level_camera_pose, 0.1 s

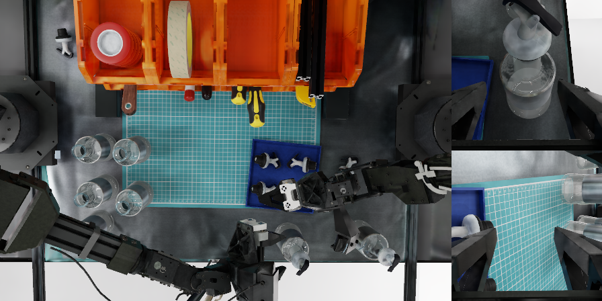R 97 762 -149, -79 54 -29, -58 -81 6, 46. L 111 729 -250, 81 58 1, 0 2 -100, 56. Camera 866, 0 100 -7, 100 0 0
R524691213421554471442419506046 L528682187581558501500502400056

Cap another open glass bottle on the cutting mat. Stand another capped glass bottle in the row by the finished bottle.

R524691212425560472439421491047 L521676188582558500499501400056
